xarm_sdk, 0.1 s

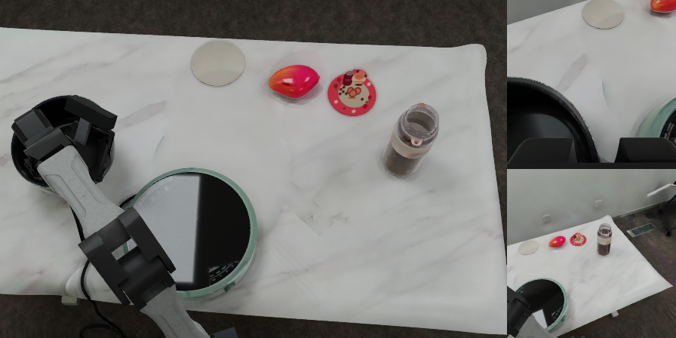R 436 83 110, 44 -50 -75, -73 -68 2, 9. Camera -141 -40 1257, 38 -12 -92, -31 -95 0
arm.set_servo_cartesian([436.1, 82.7, 109.8, 178.2, -41.6, -46.1])
arm.set_gripper_position(98)

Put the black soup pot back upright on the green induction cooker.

arm.set_servo_cartesian([426.3, 70.4, 122.4, 177.9, -41.9, -45.9])
arm.set_gripper_position(0)
